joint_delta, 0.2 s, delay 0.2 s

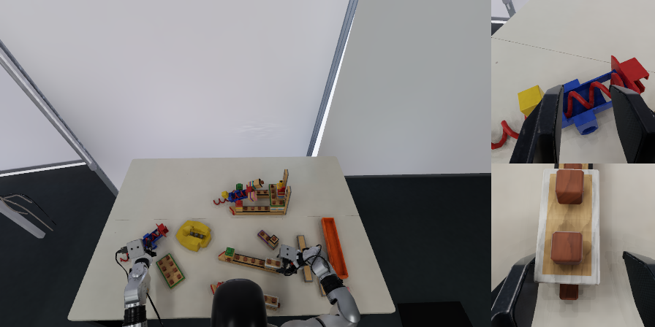R joints -34 -66 31 7 30 12 64, 278 -152 46, 14 70 -70, 98 -21 -1, 52. L joints -11 53 22 -3 -55 40 11, 352 371 126, 89 27 -37, 29 -96 -1, 31. Camera -64 -9 1015, 67 -3 -74, -4 -100 0

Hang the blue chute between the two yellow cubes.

R500500500500500500500501 L415434568658464548579499
